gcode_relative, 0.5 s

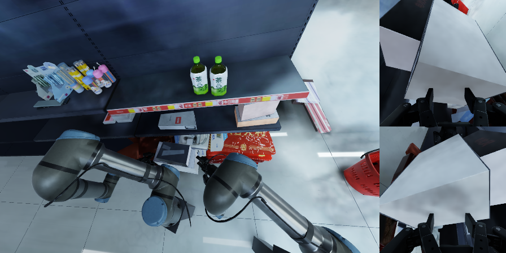R 345 267 562, 31 92 -25, 37 12 92, 61. L 265 568 560, 73 -62 -30, -45 -9 -89, 60. Camera 121 39 1493, 42 35 -84, 38 -90 -19

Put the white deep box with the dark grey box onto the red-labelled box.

T1 G91 G1 X10.7 Y4.6 Z15.3 A0.0 B-0.1 C0.9 S60.2
T2 G91 G1 X6.4 Y3.3 Z15.3 A0.3 B-0.1 C0.9 S59.9
